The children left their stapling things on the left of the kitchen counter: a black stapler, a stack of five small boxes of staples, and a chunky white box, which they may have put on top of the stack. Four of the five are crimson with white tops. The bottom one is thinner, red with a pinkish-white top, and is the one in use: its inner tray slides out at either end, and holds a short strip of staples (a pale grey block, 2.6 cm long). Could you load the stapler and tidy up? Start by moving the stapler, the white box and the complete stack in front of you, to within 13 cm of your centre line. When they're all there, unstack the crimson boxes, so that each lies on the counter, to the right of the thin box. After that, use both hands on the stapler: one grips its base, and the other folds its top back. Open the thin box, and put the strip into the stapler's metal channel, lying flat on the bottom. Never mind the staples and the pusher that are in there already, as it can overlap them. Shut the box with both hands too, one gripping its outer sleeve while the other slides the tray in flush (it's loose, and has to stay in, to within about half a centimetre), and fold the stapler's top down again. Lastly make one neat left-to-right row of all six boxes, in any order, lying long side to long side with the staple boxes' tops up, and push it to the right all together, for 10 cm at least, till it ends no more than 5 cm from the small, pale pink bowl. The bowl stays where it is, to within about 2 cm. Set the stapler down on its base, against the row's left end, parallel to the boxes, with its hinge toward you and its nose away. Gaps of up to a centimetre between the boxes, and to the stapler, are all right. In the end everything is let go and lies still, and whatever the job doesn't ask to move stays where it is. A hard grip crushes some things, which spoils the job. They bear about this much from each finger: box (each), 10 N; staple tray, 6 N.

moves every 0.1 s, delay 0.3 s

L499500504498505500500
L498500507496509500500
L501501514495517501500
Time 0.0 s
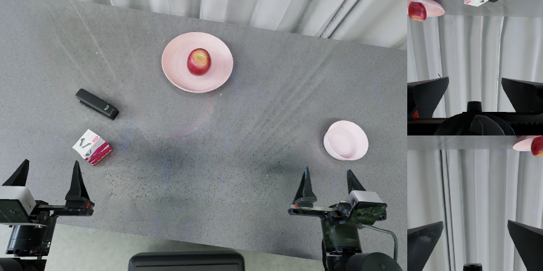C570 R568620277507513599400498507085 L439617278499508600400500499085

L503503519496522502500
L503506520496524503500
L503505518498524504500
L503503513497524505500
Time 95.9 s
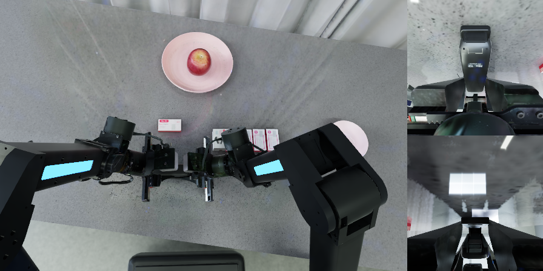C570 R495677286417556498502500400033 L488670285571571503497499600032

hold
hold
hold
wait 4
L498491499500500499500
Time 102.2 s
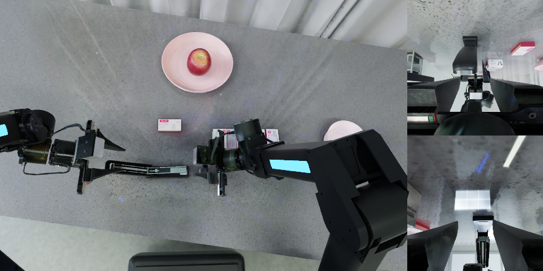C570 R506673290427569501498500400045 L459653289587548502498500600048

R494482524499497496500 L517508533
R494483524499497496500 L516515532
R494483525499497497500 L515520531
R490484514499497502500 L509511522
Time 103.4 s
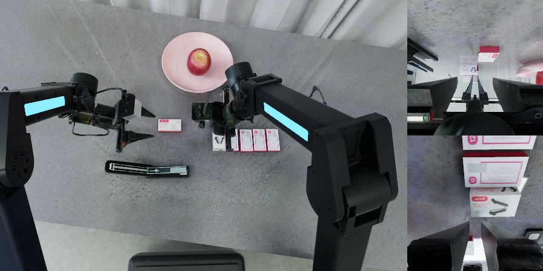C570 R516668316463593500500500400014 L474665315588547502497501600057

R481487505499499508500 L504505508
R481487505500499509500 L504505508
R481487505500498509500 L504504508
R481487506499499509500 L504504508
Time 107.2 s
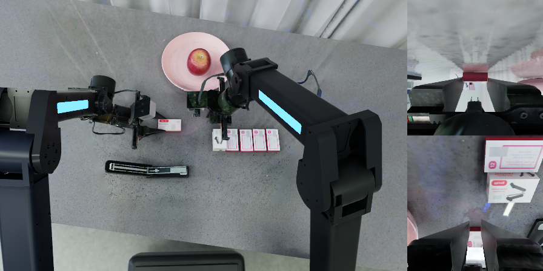C570 R513665321462593499501499400014 L481676320587549503497499600037

L503492499498499522500
L502493500498499519500
L500494500498499515500
L493494499498499508500
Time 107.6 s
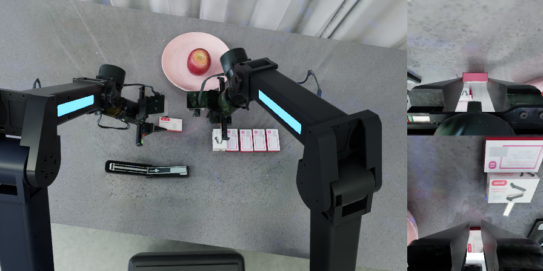C570 R513665321462593499501499400014 L482673320571570503498498600037

L487493499499499504500
L485492500
L486491501
L488491500
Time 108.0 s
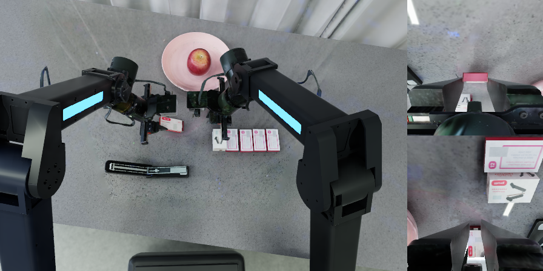C570 R513665321462593499501499400014 L481671319558581502498500600037

L488490499
L493492500
L498495501
L500499501501501495500
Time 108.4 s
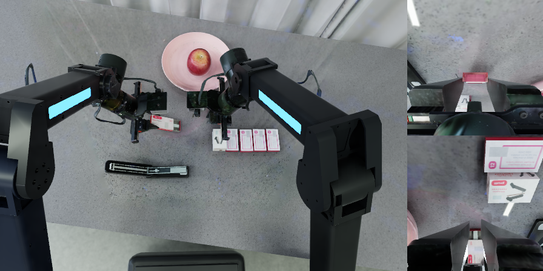C570 R513665321462593499501499400014 L476669320557582502496500600036

L500501501501501491500
R491502499 L500506500501501485500
R482503499 L498510498500501482500
R473505499 L499511498501501480500
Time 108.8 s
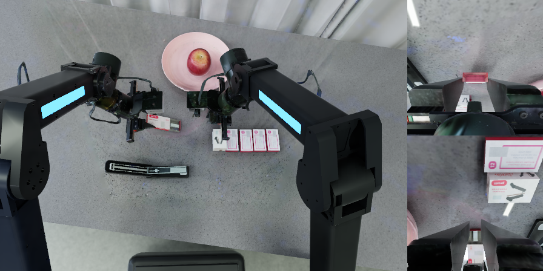C570 R513665321462593499501499400014 L473668320558581502497499600036

R471505500 L500509499502501480500
R482503501 L502505499501501486500
R487503501 L503504499501501488500
R487503502 L503504501501501489500
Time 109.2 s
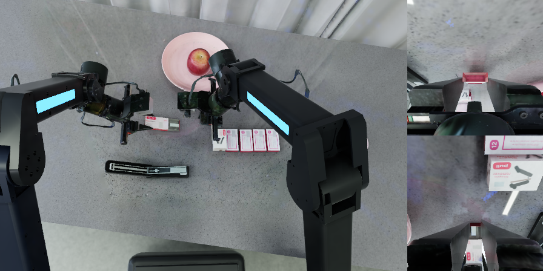C570 R506666321462592498501499400014 L471672320573568503496500600036

R485503501 L502504501501501488500
R487503501 L500503501501501490500
R494502501 L501501500501501494500
R496502501 L502500499501500496500
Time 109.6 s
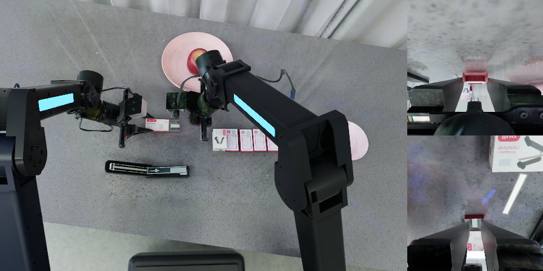C570 R500667321461592498501498400014 L471675320582557503496501600036

R495502501 L501501500500500496500
R493502501 L501501499500500495500
R493502501 L501501499500500495500
R493502501 L500502499500500495500
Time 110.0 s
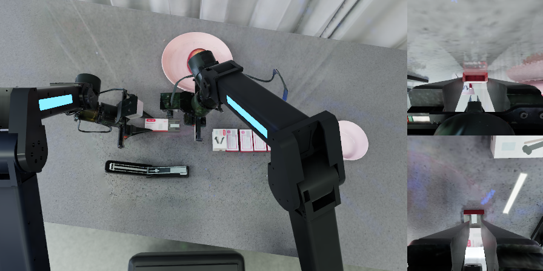C570 R497668321461592498501498400014 L471676320585552503497500600036

R495502500 L501502499500501496500
R498502500
hold
R501501501
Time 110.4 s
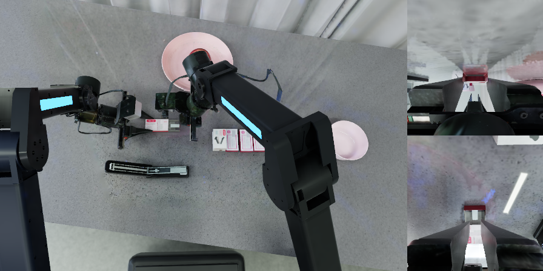C570 R494668321461592498501499400014 L471677320588548503497500600036

hold
R501501502
hold
hold
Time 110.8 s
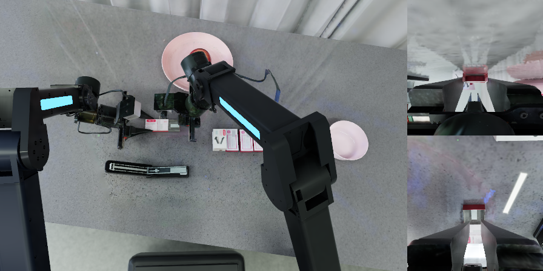C570 R493668321462592498501498400014 L471677320588547503497500600036

hold
hold
R494505500
R489509500
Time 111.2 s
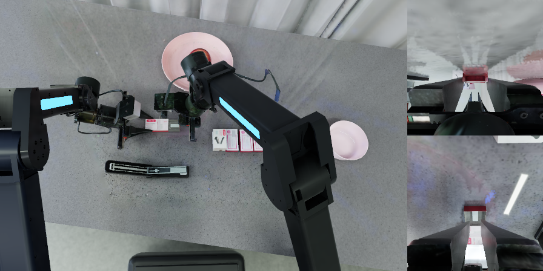C570 R493669321462593499501499400014 L471677320589546503497500600036

R490508500
R492506501501499500500
R494506502
R493507501
R496504500
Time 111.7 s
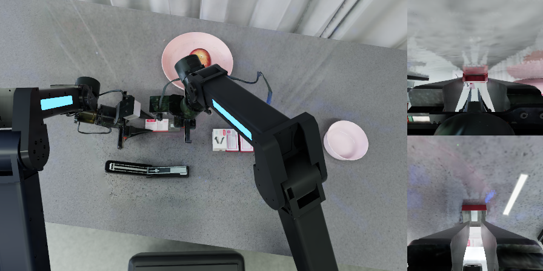C570 R490671321463593499501499400014 L471677320589546503497500600036

R498504501
R499506502
R500505501
R500505501
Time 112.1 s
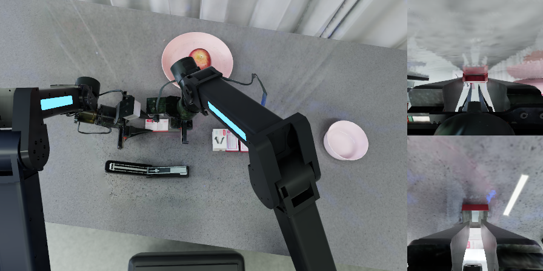C570 R488674321463593499502500400014 L471677320589546503497500600036

R500506501
R500506500
R501503500
hold
